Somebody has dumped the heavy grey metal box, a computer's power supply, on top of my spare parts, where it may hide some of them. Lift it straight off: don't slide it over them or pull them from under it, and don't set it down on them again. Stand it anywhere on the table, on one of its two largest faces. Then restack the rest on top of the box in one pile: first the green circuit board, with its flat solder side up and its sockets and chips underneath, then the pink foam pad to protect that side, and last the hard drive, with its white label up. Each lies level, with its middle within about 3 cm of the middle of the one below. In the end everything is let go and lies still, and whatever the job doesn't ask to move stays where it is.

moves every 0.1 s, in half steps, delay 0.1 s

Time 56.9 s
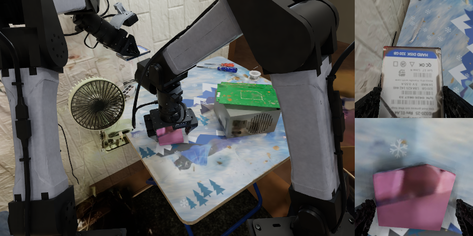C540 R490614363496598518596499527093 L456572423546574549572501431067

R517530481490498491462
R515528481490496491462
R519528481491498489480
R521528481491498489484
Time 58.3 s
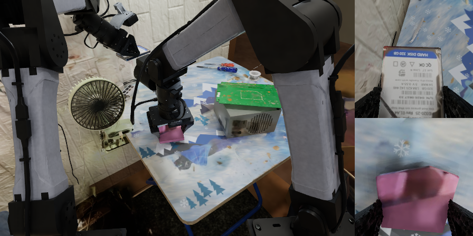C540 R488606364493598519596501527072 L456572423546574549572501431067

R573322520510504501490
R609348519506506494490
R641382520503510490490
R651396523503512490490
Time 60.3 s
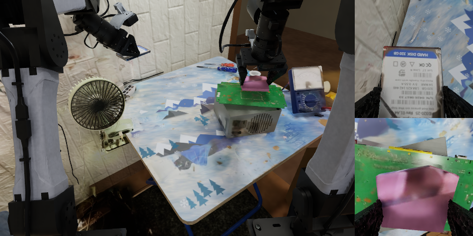C540 R550582381501598519600500496072 L456572423546574549572501431067

R490494499502494500490
R488494499502494502490
R488494499502494502490
R488494499502494502490
R490494499502494500490
R490494499502494500490
R490494499502494500490
R490494499502494500490
R490494499502494500490
R492494500
R494494500
R498494500
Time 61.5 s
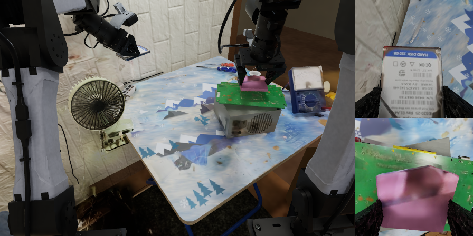C540 R549582381501598519600499498072 L456572423546574549572501431067

R498494500
R498494500
R498494500
R500494500
R500494500
R498506498
R496518496
R494526494
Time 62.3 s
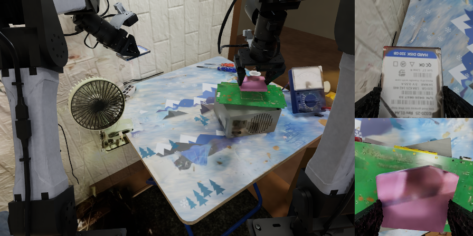C540 R549583381501598519600499499072 L456572423546574549572501431067

R494524496504502502490
R496516504506502502490
R498510506508502502490
R498502508508502502490
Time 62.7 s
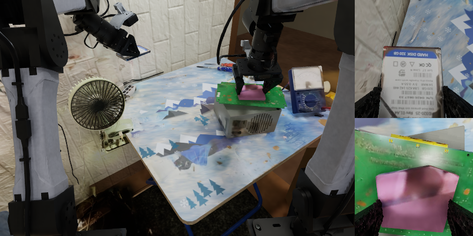C540 R548589379500598518600500500072 L456572423546574549572501431067

R500502506506504502490
R500502504
hold
R502502502502502500517 L519490491502500502490
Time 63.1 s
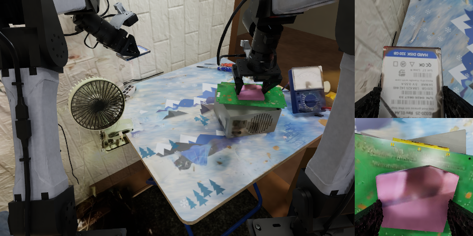C540 R548589380500598519600500500072 L456572423546574549572501431067

R502502500502502500517 L539480484
R502502500502504500514 L580468467504502504490
L611444455508502504490
R502476496 L629426446512502503490
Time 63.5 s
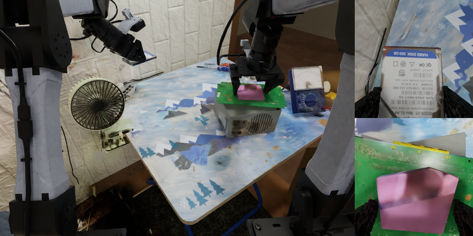C540 R548589380500598520600500500087 L467577418547577543570498428067

R502452494502502500500 L631418448516500501490
R505412478504502500500 L625430451514496501490
R506374462508500502500 L619446451512492501490
R529382420517488509500 L617456451510490501490
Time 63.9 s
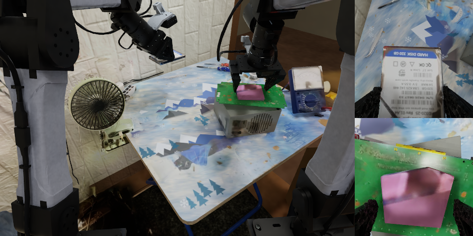C540 R548584380499598522600501500087 L489571409549577542565500424067

R549408383525476518500 L617456449512490499490
R562446361533466516500 L617450451514490497490
R560470369539458512500 L617444453516488493490
R534480404544456505500 L617444455517488491490
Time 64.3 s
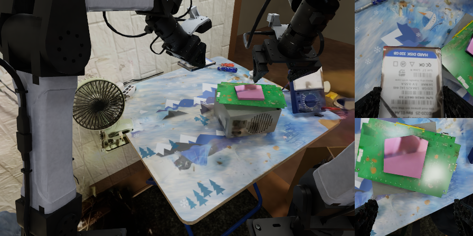C540 R556570363491593537599507509087 L512571397548578539563500422067

R520478439546458499500 L619448455517488489490
R508480472540466496500 L619454457517488489490
R505482488532474496500 L623462459515488487490
R500488502520482497500 L608484472515488487490
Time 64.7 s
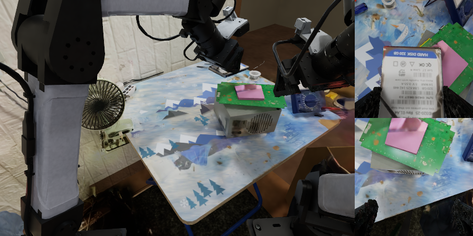C540 R561568350483583552596503526087 L536570383551576539561500421067

R498490506514488499500 L597506488513486489490
R500490508510494501500 L559530512511486491490
R502492506508498500500 L528544528510484495490
R504492506508500500500 L506526532510486495490
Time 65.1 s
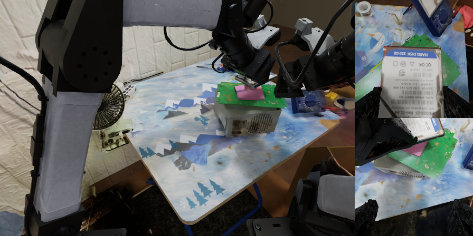C540 R561568350481582554595502531087 L548574377553575540561499420067

R504492506506500500500 L500508532510488495490
R504492504506502502500 L502494528510490495490
R504492504506502502500 L500492528510490495490
R504492504506502502500 L498496526508490496490
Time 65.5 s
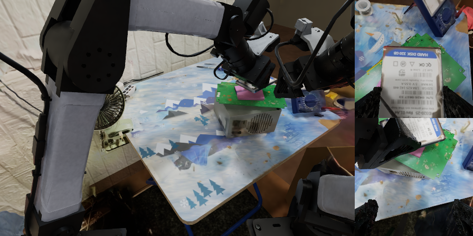C540 R560568350480582554595501532087 L549576378553574541562499422067

R504492504506502502500 L497496524508492498490
R504492504506502502500 L497498522508492498490
R504492504506502502500 L497498522508492498490
R504492504506502502500 L497498522508492498490
R504492504506502502500 L497498522508492498490
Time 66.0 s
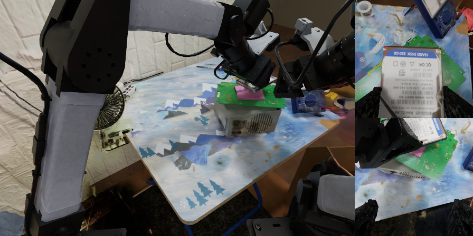C540 R560568350480582554595502532087 L549576378554573542562499422067

R504492504 L497498522508492498490
R502494502 L497498518506492498490
L497500514504494498490
L497502510
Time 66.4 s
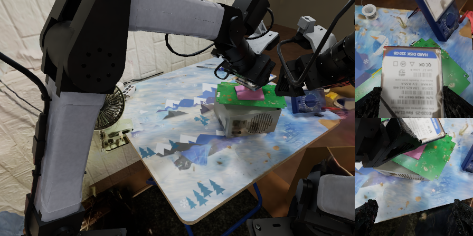C540 R561567351480580556595502531087 L549576380553572545564501423067

L498502506
L498502506
L498502506
L498502504
L498502504
L498502504
L498502504
L498502504
L498502504
L498502504
L498502504
L498502504
hold
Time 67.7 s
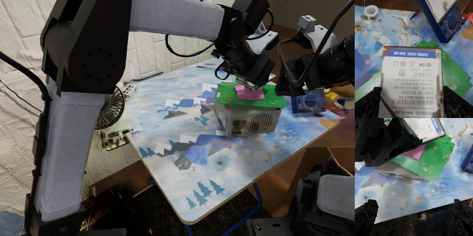C540 R561567351480580556595502531087 L549576380553571546565501424067

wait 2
L492518506
L488536507
L486544507
L492536506
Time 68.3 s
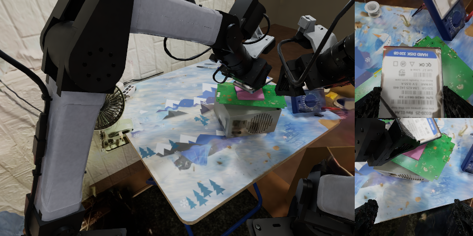C540 R561567351480580556595502531087 L547580381552572546566501425067

L502518504
L508510500502504498490
L508506500
L506508498
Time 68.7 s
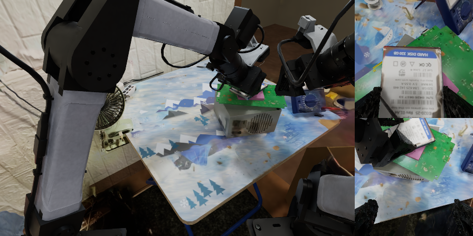C540 R561567351480580556595502531087 L546585382551572546567501425067

L504504496
L504502496
L504500496502504500517
L504500496502504500517
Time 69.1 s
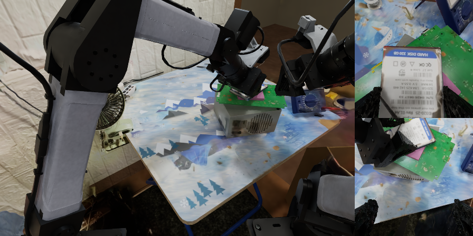C540 R561567351480580556595502531087 L546585382551572547567501426071

L502502496500504500512
L498506492
L497508490498504504500
L497510490498504504500
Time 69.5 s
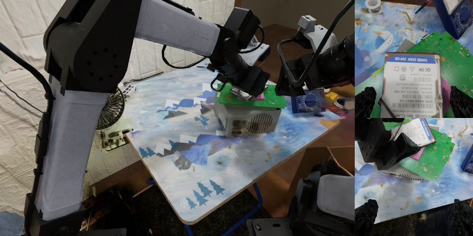C540 R561567351480580556595502531087 L547584383553570548567501426083

L497510490498504504500
L497510490496504504500
L497482488498504504500
L497454488498504502500
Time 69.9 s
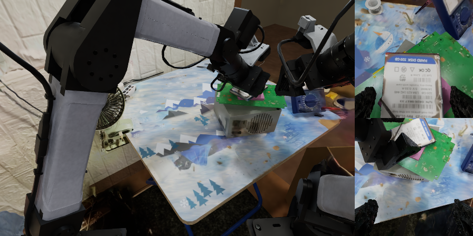C540 R561567351480580556595502531087 L547584383553570548567501426083

L485410479500504500500
L474366470
L453342479504508496500
L436328496509510490500
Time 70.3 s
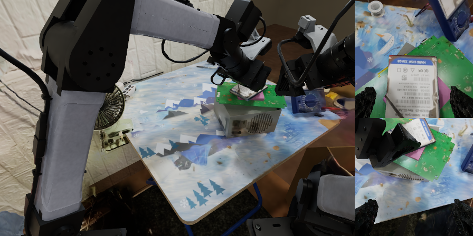C540 R561567351480580556595502531087 L546577383553570548567501426083

L436358502509510490500
L444398497504512496500
L473442478500516500500
L490462465498516502500
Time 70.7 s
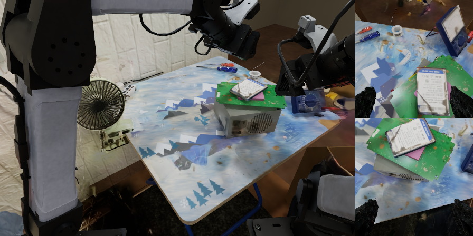C540 R561567351480580556595502531087 L537559389556564553568502427083

L496466464498514502500
L496464468498512502500
L496462470500512500500
L496462470500512500500
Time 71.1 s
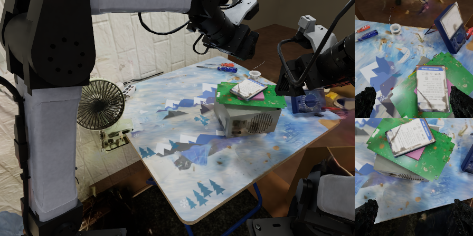C540 R561567351480580556595502531087 L537560388556565552567502426083

L498460472500510500500
L496460472500510500500
L496460472500510500500
L496460472500510500500
L496460472500510498500
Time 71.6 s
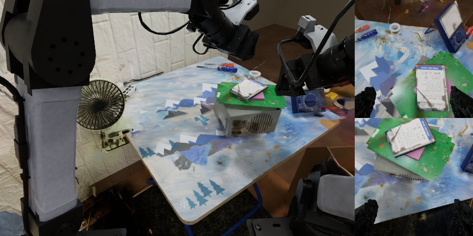C540 R561567351480580556595502531087 L537560387556565551566502425083

L498460472500510498500
L498460472500510498500
L498460472500510498500
L496460474500510498500
L496460474500510498500
L496460474500510500500
L496460474502508500500
L496460474502508500500
L496460474502508500500
L496460474502508500500
L496460474502508500500
L497460476502508498500
L499466482500508498500
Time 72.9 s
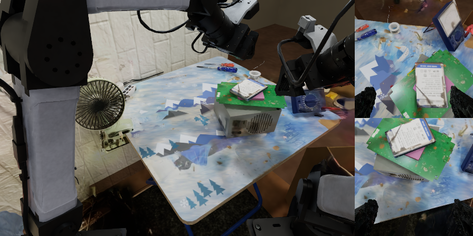C540 R561567351480580556595502531087 L536558386556565551565502424083

L501482488
L503500490
L503508490
L502508492
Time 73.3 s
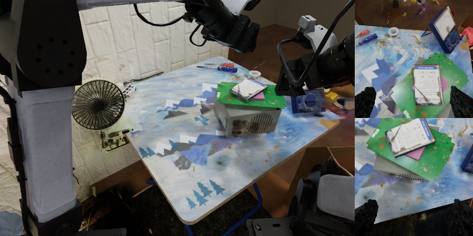C540 R561567351480580556595502531087 L536554385558564550564502423083

L502506492
L504506494
L504504494
L502506494
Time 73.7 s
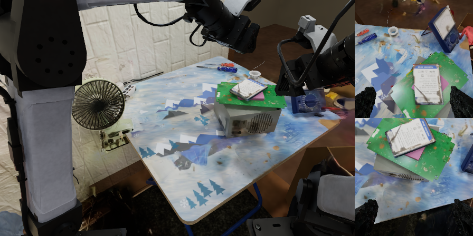C540 R561567351480580556595502531087 L536554385558564550564502423083

L504504494
L504504494
L504504494
L502504494
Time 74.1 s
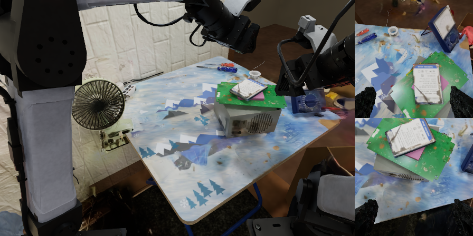C540 R561567351480580556595502531087 L536554385558565550564502423083

L504504494
L504504494
L504504494
L502504496
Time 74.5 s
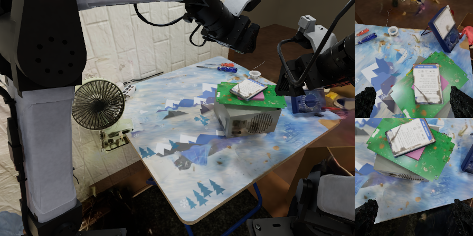C540 R561567351480580556595502531087 L536554385558565550564502423083

L502504496
done
